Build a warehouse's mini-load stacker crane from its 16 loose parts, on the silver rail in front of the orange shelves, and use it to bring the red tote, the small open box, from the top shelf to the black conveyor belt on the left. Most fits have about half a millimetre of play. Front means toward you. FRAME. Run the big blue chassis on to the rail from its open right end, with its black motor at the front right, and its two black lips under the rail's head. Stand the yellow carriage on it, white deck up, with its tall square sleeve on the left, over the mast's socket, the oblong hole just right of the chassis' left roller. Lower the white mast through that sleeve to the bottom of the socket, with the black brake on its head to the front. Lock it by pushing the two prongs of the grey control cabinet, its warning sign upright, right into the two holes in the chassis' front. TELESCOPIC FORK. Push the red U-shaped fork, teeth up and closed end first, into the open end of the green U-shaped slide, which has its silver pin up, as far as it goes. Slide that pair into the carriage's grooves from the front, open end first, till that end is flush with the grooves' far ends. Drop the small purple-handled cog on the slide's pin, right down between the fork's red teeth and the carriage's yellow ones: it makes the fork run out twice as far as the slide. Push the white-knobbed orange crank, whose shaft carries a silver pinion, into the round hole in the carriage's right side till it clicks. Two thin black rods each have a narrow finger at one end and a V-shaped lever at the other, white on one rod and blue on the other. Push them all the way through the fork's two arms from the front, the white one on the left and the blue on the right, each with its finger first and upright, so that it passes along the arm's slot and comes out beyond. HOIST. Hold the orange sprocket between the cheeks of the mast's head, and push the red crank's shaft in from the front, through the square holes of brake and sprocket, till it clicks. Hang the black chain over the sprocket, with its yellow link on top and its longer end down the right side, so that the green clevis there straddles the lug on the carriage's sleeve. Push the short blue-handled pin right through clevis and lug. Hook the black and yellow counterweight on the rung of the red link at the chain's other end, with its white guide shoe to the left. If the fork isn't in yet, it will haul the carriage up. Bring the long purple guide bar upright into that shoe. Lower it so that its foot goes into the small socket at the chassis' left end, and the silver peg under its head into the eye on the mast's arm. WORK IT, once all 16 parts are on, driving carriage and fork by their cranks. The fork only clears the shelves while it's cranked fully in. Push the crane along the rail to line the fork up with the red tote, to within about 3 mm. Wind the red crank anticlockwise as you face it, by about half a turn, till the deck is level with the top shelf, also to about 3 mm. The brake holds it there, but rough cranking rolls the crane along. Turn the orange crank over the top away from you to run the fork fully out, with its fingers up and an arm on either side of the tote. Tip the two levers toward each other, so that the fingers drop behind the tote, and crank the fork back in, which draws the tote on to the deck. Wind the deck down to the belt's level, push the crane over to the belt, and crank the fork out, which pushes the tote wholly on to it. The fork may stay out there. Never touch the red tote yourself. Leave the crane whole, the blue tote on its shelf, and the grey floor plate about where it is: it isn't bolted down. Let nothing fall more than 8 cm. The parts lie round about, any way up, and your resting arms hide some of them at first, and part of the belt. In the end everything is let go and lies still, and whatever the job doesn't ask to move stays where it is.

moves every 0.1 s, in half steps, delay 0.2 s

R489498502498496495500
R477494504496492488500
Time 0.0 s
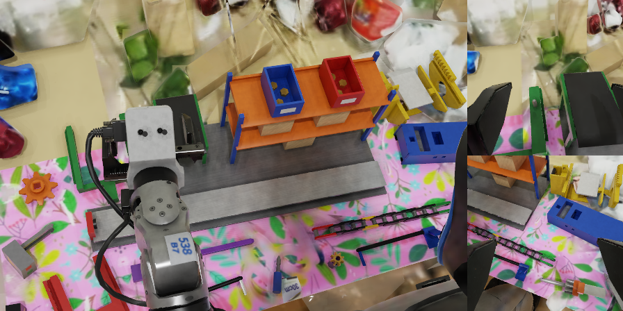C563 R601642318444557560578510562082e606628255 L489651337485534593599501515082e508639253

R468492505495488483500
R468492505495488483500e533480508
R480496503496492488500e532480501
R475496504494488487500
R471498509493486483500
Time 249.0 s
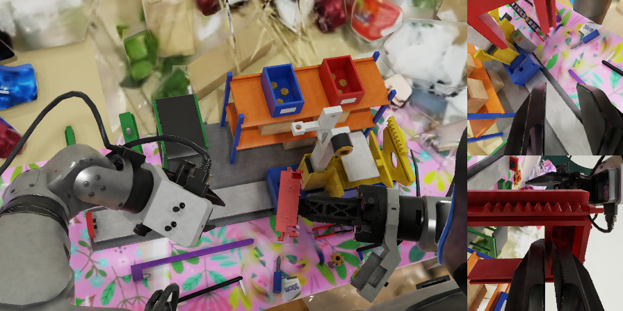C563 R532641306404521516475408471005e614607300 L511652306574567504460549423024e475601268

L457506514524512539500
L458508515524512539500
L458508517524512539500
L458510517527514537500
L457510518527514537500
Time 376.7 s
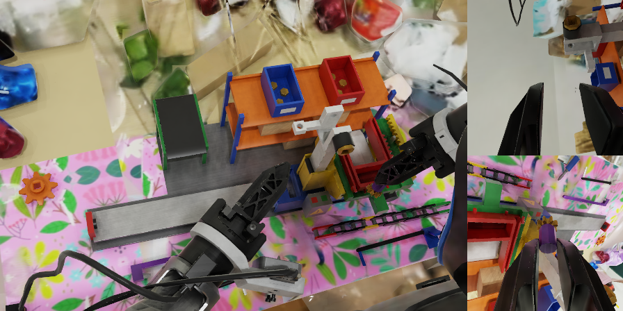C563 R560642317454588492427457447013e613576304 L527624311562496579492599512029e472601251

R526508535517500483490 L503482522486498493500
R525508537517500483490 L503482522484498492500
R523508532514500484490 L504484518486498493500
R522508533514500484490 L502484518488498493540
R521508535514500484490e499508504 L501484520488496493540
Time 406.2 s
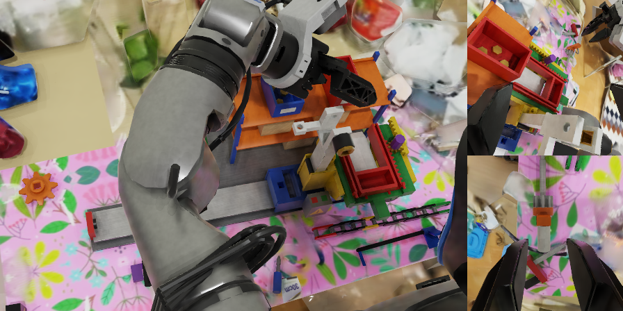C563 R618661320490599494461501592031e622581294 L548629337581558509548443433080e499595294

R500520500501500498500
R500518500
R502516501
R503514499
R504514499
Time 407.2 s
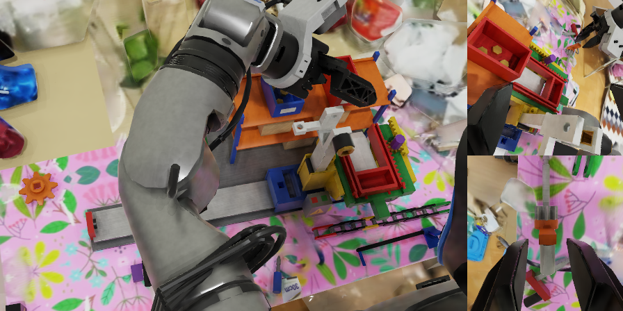C563 R617668319489599494462502592031e621585297 L548629337581558509548443433080e499595294

R502512501
R502510501
R504510501
R504510499
R503508499
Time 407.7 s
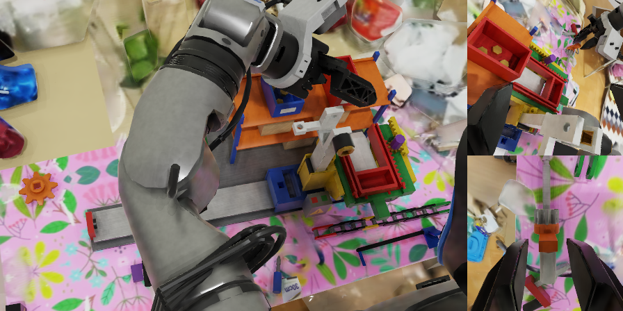C563 R616670319489599494461502592031e621587297 L548629337581558509548443433080e499595294

R503508499
R502510501
R502508501
R504504501
R504502499
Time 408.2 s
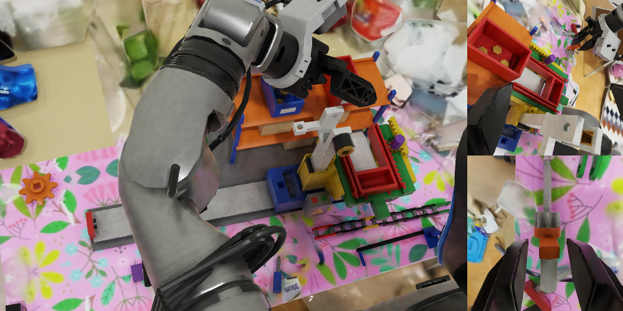C563 R616672319489599494461502592031e620588298 L548629337581558509548443433080e499595294

R504502499
R504502499
hold
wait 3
R500500500501498498474
R500500500501498498474
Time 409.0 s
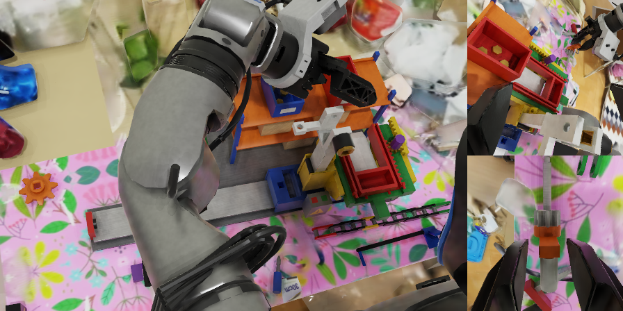C563 R616672319490599494462502592031e620588298 L548629337581558509548443433080e499595294

R500500500501498498487
R500500500500498500493
R500500500500498500493
R500500500500498500493
hold
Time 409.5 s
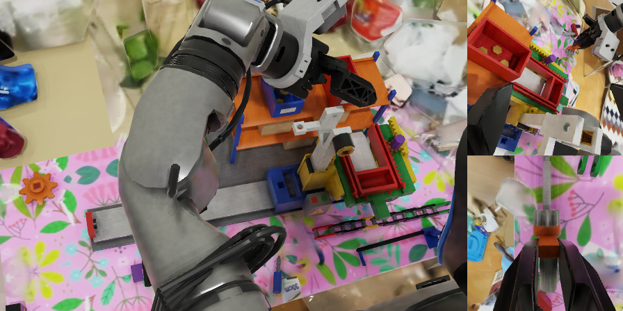C563 R616672319490599494462502592014e620588298 L548629337581558509548443433080e499595294

hold
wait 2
R500490500
R500480500
R498458499
R498440499
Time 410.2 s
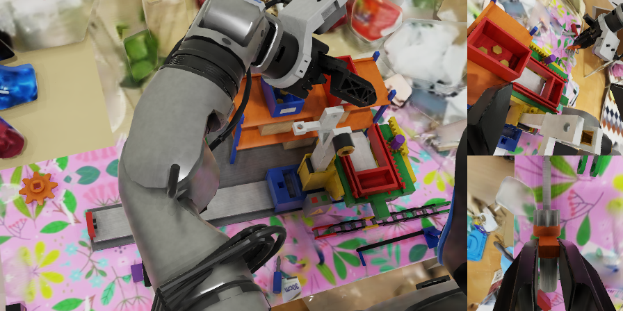C563 R616671319490599494461501592014e621587297 L548629337581558509548443433080e499595294

R488456510511498506490
R474482518519496513490
R470498523522494516490
R473496526525496518490
R473496528527498518490
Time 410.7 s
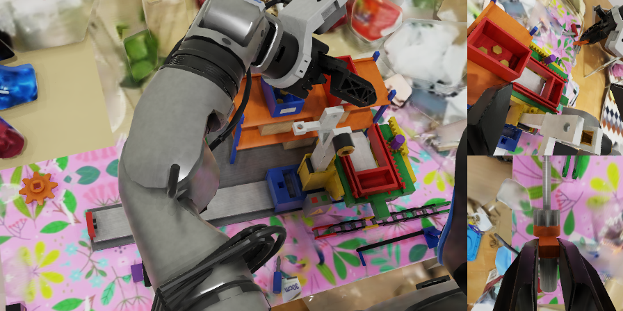C563 R614664321486599502460492591014e622582294 L548629337581558509548443433080e499595294

R475496527525500518490
R475496527527502518490
R473496528527502520490
R476496525524502517490
R477496523524504517490
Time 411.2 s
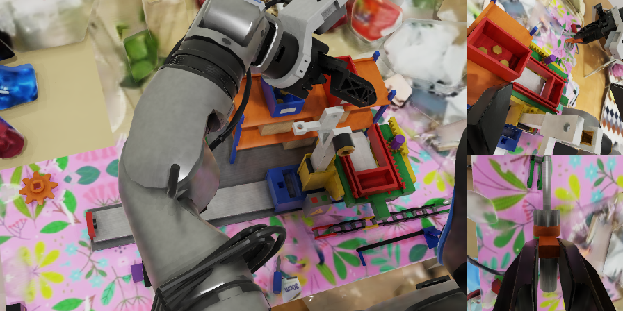C563 R610664326473594521463470588014e622583294 L548629337581558509548443433080e499595294

R481496523524506515490
R479496522522506515490
R485496518517504511490
R486496516516504508490
R486498514516506508490
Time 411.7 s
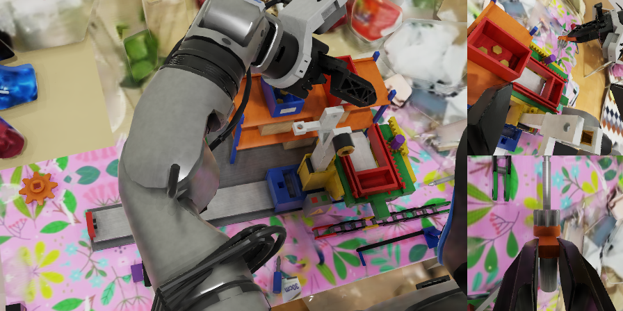C563 R606664331465586536470453583014e622585294 L548629337581558509548443433080e499595294

R486498514516506508490
R484498514516506510490
R486496514514506507490
R490496509511504506490
R492496510509504505490
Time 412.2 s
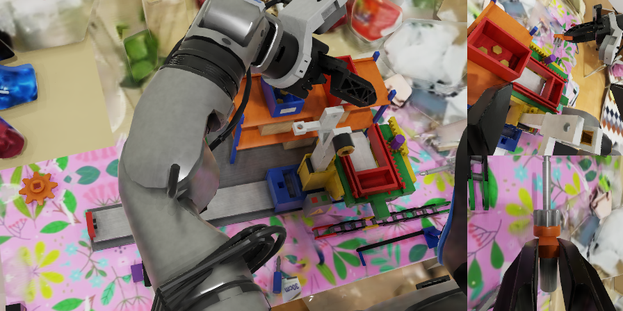C563 R604665333462580547476442578014e622586295 L548629337581558509548443433080e499595294

R490496509511504506490
R490496511513506505490
R489496513513506505490
R487496512512506507490
R489496513512506507490
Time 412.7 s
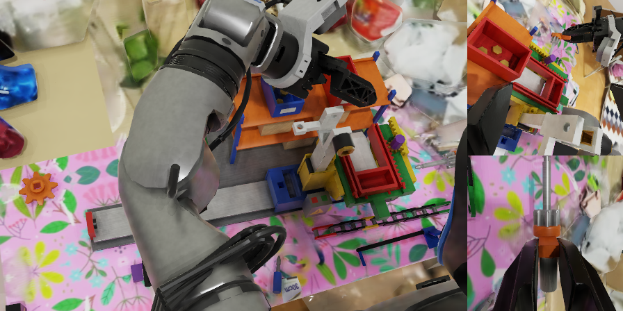C563 R602664335461575554480436574014e622588295 L548629337581558509548443433080e499595294

R490496511511506504490
R489496507508504503490
R489496502
R487496502
R489496502
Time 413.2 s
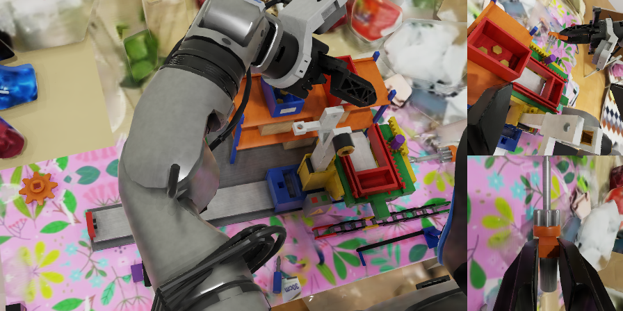C563 R601664336461571559483431571014e622589295 L548629337581558509548443433080e499595294

R492496504
R494496504
R494496504
R494496504
R494496504
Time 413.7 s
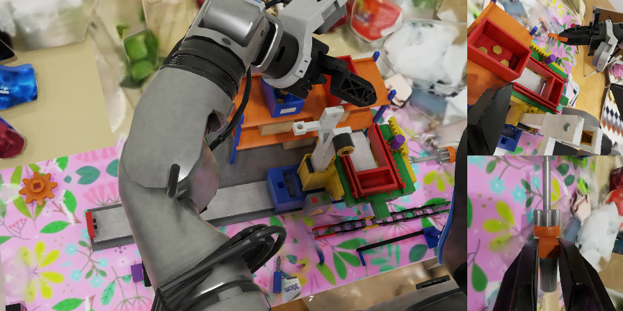C563 R600665335461571559483431571014e622589295 L548629337581558509548443433080e499595294

R494496504
R494496504
R495496502
R497496503
R497498501
R499498502
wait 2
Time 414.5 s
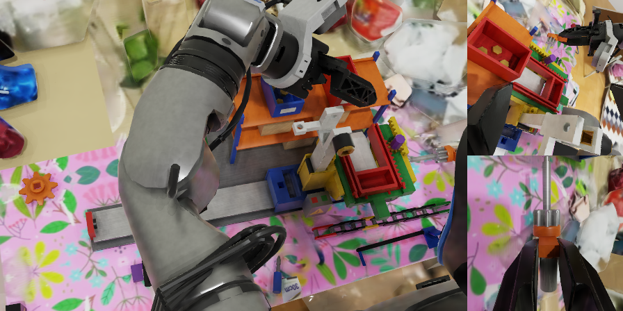C563 R599664336461570560483431570014e622589295 L548629337581558509548443433080e499595294

R494496500501500503490
R487496500
R484496498
R490498498
R490498498
R490498498
R485498499
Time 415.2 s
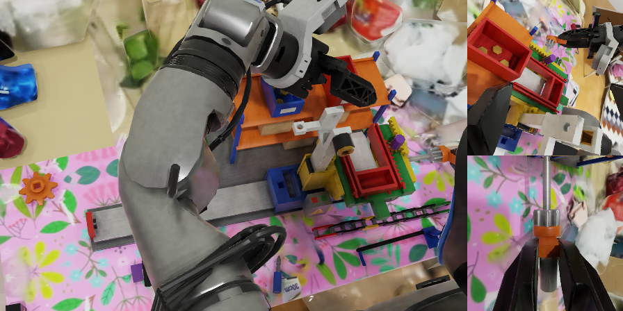C563 R597664335460570560484431570014e622589295 L548629337581558509548443433080e499595294

R488498498
R490498498
R488498498
R487498500
R487500500
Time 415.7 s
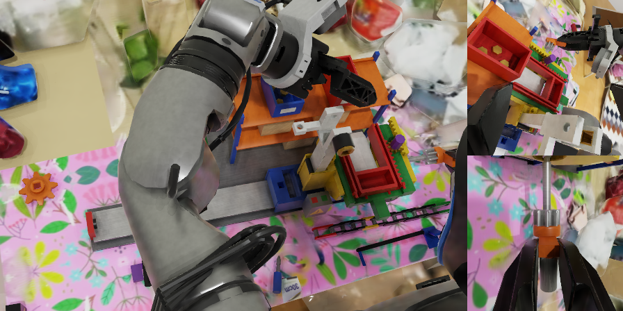C563 R595664335460570560484431570014e622589296 L548629337581558509548443433080e499595294

R487500500
R488500498
R490498498
R490498498
R489498500
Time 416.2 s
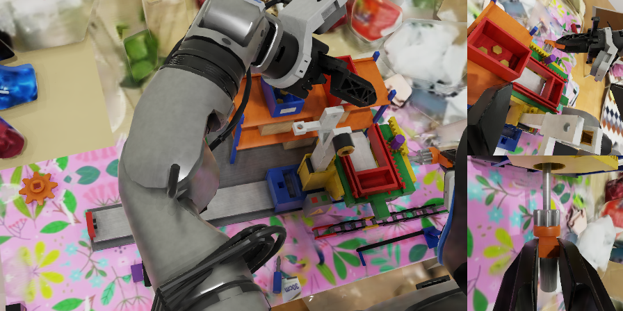C563 R593664334461570560484431570014e622589296 L548629337581558509548443433080e499595294

R489498500
R487498500
R492498499
R494500500
R496500501
